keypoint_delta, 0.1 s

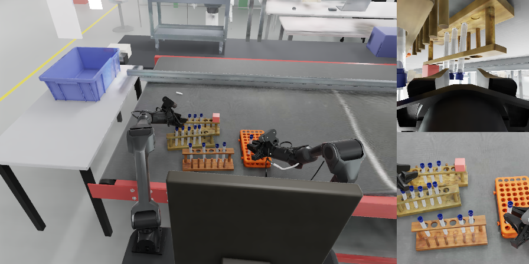R 240 795 900, -64 32 70, -74 2 -68, 11. L -83 807 1117, 69 44 58, -65 0 76, 41. Camera 927, 0 63 78, 100 0 0

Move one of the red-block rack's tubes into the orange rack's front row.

R501507500490502491506501506 L498497500499498503504499496
